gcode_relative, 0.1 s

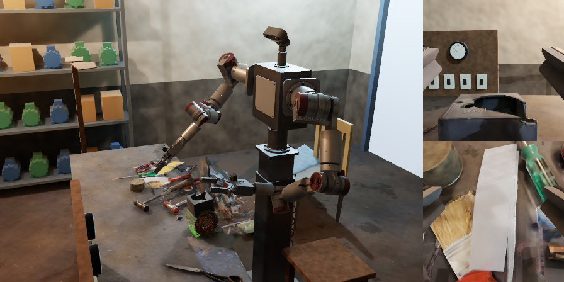R 558 -121 59, 69 -11 -72, -29 -95 -14, 81. L 474 389 200, 96 6 26, 6 -100 -1, 82. Camera 943 1736 899, -32 -88 -34, -94 35 0

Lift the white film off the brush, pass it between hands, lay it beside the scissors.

T1 G91 G1 X-1.0 Y2.0 Z-2.9 A0.0 B-0.2 C0.0 S69.7
T2 G91 G1 X0.2 Y-1.7 Z1.7 A1.5 B3.0 C-1.1 S82.5
